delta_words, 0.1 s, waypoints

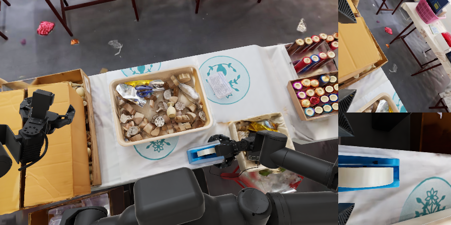R 202 1066 87, -52 85 -11, -20 0 98, 108. L -409 713 240, -18 67 72, 91 40 -15, 107. Camera 1119, 0 96 27, 100 0 0

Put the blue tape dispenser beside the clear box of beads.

R right 1 down 2 near 1 tipaway 0 close 40 L right 0 tipaway 0 open 1
